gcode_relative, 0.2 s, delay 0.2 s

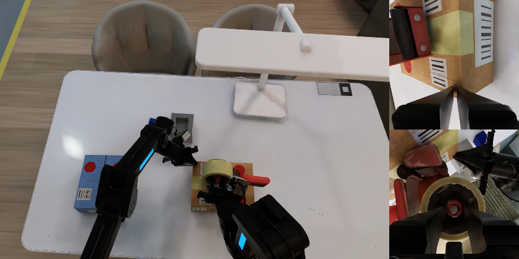R 391 -82 190, 91 20 -37, 5 82 56, 24. L 494 -8 89, -9 -71 -70, 7 70 -71, 0. Camera 67 -26 1104, 49 2 -87, 3 -100 -1

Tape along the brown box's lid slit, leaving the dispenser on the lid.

T1 G91 G1 X-0.4 Y-25.9 Z-0.1 A0.0 B0.0 C0.1 S0.4
